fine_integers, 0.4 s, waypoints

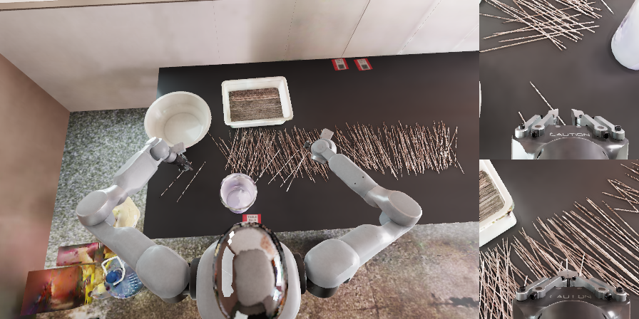R 575 -370 190, 42 -8 -90, -48 -86 -16, 1. L 503 265 153, 3 -32 -95, -96 -27 6, 21. Camera 52 12 1389, 37 -1 -93, -4 -100 -1
57531,-37022,19007,-29118,8141,-6807,103,50291,26461,15272,23041,-17358,3129,2098

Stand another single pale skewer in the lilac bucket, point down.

55135,-26724,31987,-27197,7152,-9775,0,54294,28832,7922,26489,-13680,2730,1948
